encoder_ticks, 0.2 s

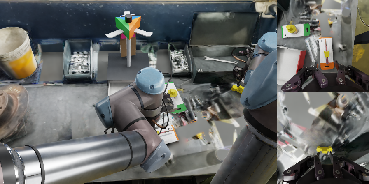R joints 62 -65 107 -146 -92 10, 619 -503 60, 20 -15 -97, 61 79 0, 40. L joints 32 -75 114 -132 -91 -160, 392 -67 73, 2 -4 -100, -98 -22 -1, 66. Camera 5 3 847, 59 -4 -81, -3 -100 3
2752,1309,3260,388,999,2162,40,2416,1193,3343,550,1018,232,66

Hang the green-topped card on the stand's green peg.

2752,1309,3260,388,999,2162,40,2417,1235,3290,557,1056,367,66
